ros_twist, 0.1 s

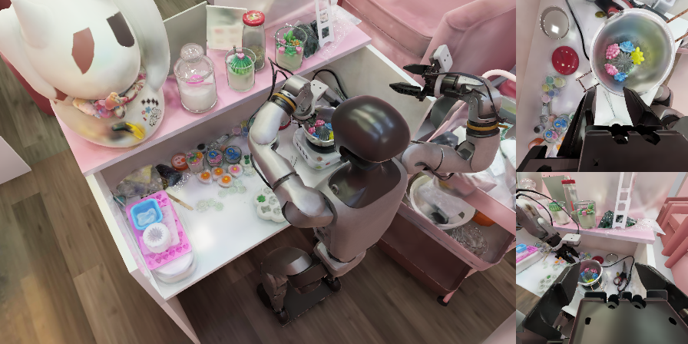R 165 -280 331, 88 36 -31, 36 -93 -5, 82. L 279 -85 170, 16 -36 -92, -94 -34 -3, 38. Camera -235 423 1005, 45 -30 -84, -55 -84 1

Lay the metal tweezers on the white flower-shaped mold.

right_twist: {linear: {x: 0.000, y: 0.000, z: 0.000}, angular: {x: 0.00, y: 0.00, z: 0.00}}
right_gripper: {position: 0.082}
left_twist: {linear: {x: 0.018, y: 0.140, z: -0.046}, angular: {x: -0.17, y: 0.09, z: 0.26}}
left_gripper: {position: 0.039}
